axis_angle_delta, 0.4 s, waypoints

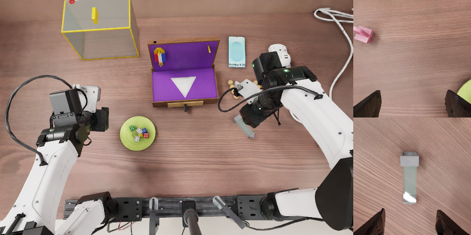R 276 -205 108, -1 1 -100, 58 -82 -1, 43. L 299 292 105, 53 3 -85, -6 -99 -8, 59. Camera 63 33 785, 30 0 -95, -1 -100 -1

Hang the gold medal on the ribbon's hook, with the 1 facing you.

right position: 0.0 0.0 0.0; rotation: -0.09 1.00 0.02 0.1; gripper: 4.4
left position: -0.4 11.0 -2.0; rotation: 0.04 0.83 -0.56 28.3; gripper: 6.6
